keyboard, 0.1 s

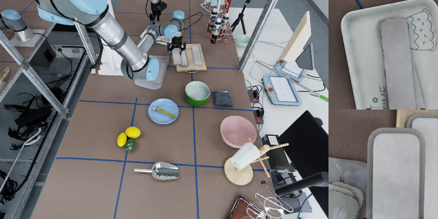R 92 922 1159, 0 100 0, 100 0 9, 75. L -75 887 1559, 0 100 -1, -56 -1 -83, 68. Camera 1007, 0 83 56, 100 0 0

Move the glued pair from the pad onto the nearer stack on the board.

R> d8 f1 w7 x2 L> x1
